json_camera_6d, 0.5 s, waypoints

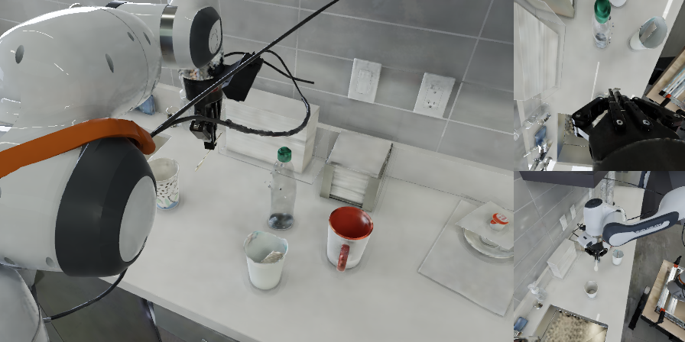R -99 -62 889, 2 76 65, -24 64 -73, 10. Camera 950, 0 -75 -66
{"arm": {"position": [-0.099, -0.062, 0.889], "rotation": [0.971, 0.142, -0.195, -0.240, 0.639, -0.730], "gripper": 0.010}}

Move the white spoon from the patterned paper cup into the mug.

{"arm": {"position": [0.075, 0.017, 0.800], "rotation": [0.633, 0.514, -0.579, -0.774, 0.418, -0.476], "gripper": 0.000}}
